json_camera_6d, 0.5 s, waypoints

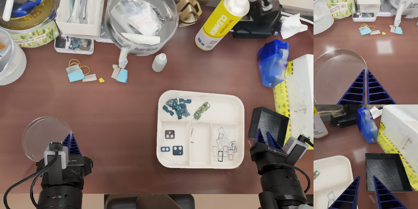R 329 86 715, 13 -69 71, 93 33 15, 31. L -229 87 619, -13 -73 67, 98 0 19, 6. Camera 720, 20 -13 -97
{"right": {"position": [0.329, 0.086, 0.715], "rotation": [0.340, -0.641, -0.688, 0.932, 0.330, 0.152], "gripper": 0.031}, "left": {"position": [-0.229, 0.087, 0.619], "rotation": [0.141, -0.681, -0.719, 0.981, 0.000, 0.193], "gripper": 0.006}}

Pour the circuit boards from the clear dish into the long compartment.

{"right": {"position": [0.329, 0.086, 0.715], "rotation": [0.340, -0.641, -0.689, 0.931, 0.331, 0.152], "gripper": 0.031}, "left": {"position": [-0.236, 0.094, 0.633], "rotation": [0.147, -0.680, -0.718, 0.980, 0.000, 0.201], "gripper": 0.000}}
